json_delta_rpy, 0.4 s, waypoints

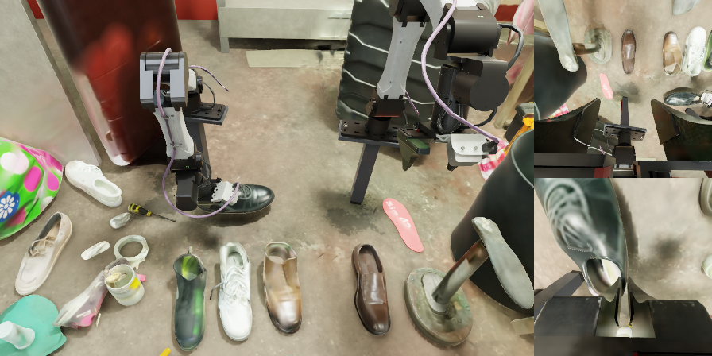R 193 -194 107, -20 35 -92, 97 -4 -23, 9. L 310 344 502, 39 8 -92, 20 -98 0, 86. Camera 866 121 1019, -66 -12 -74, -19 98 0

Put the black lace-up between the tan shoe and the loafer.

{"right": {"position": {"x": -15.1, "y": -0.4, "z": 9.4}, "rotation": {"roll": 0.0, "pitch": 3.8, "yaw": -0.5}, "grip": 0.00}, "left": {"position": {"x": -0.2, "y": 0.0, "z": 0.0}, "rotation": {"roll": 0.0, "pitch": 0.1, "yaw": -0.1}, "grip": 1.00}}
